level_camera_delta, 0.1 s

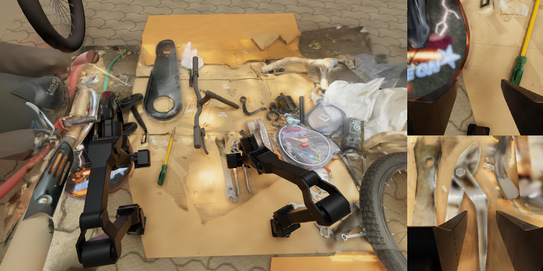R 200 877 429, -8 86 50, 99 2 13, 35. L -270 751 337, -3 97 25, 99 0 12, 54. Camera 896, 2 85 53, 100 -2 0

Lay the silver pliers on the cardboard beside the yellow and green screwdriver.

R500511500499500500499 L500500500500500500499
